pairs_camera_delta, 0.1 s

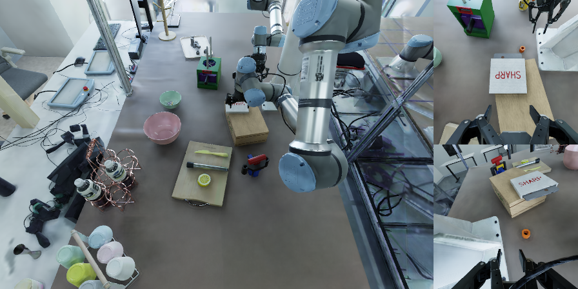R 262 -393 1425, 1 95 32, -95 -9 29, 44. L 119 -198 1178, -1 39 92, 100 0 1, 88. Camera 1000, 1 -59 -81

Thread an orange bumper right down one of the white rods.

R: position x=-39 y=-4 z=-19 rotation rx=-6.6 ry=-4.2 rz=+15.0 grip=+1
